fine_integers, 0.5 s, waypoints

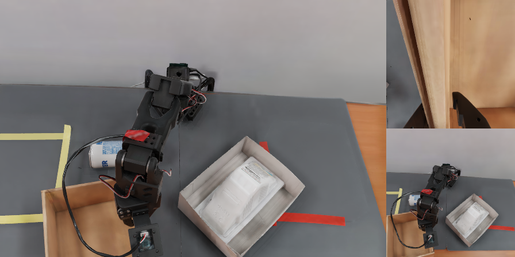R 276 -82 85, 17 -4 -98, 25 -96 8, 9. Camera 492 -42 686, -55 9 -83, 3 100 9
27590,-8232,8451,30408,4036,2592,898

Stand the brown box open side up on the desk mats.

26738,-6310,5327,30968,4812,539,0
